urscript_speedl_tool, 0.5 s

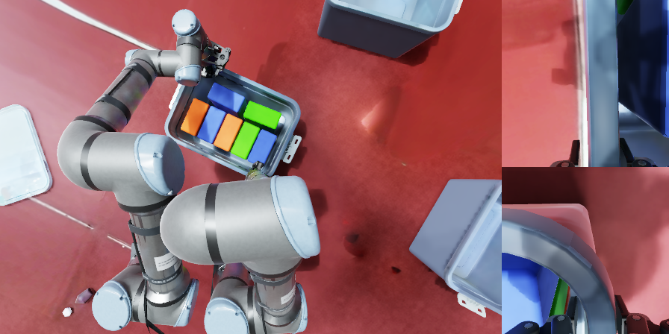R -57 958 -64, -22 97 11, -42 0 -91, 34. L -198 964 373, 8 100 -5, -43 -1 -90, 34. Camera 1190, -6 100 -4, 100 6 0

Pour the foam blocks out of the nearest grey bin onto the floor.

speedl(in_tool([0.002, -0.001, 0.008, 0.00, 0.00, 0.00]), a=5) # right
rq_move(158) # right
speedl(in_tool([0.000, 0.001, 0.008, 0.00, 0.00, 0.00]), a=5) # left
rq_move(158) # left
